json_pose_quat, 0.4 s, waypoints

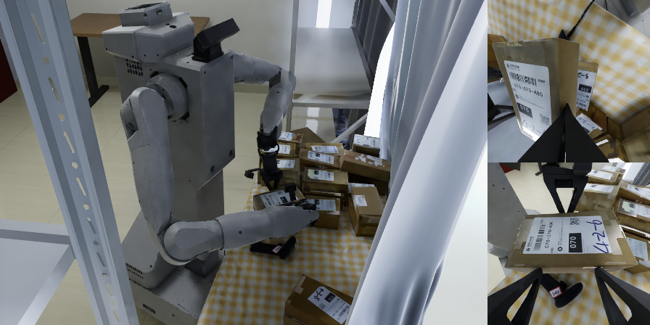R 382 60 203, -62 53 -58, 65 76 1, 80. L 286 135 204, 31 -25 -92, -69 60 -40, 0. Base. Camera 867 -1021 1225, -44 70 -56, 85 53 0
{"right": {"position": [0.382, 0.060, 0.203], "rotation": [0.429, -0.303, -0.836, -0.162], "gripper": 0.080}, "left": {"position": [0.286, 0.135, 0.204], "rotation": [0.092, -0.409, 0.890, -0.181], "gripper": 0.000}, "base": [0.000, 0.000, 0.000]}

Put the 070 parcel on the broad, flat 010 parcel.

{"right": {"position": [0.431, 0.004, 0.216], "rotation": [0.421, -0.360, -0.810, -0.190]}, "left": {"position": [0.347, 0.091, 0.211], "rotation": [0.090, -0.349, 0.908, -0.213]}}
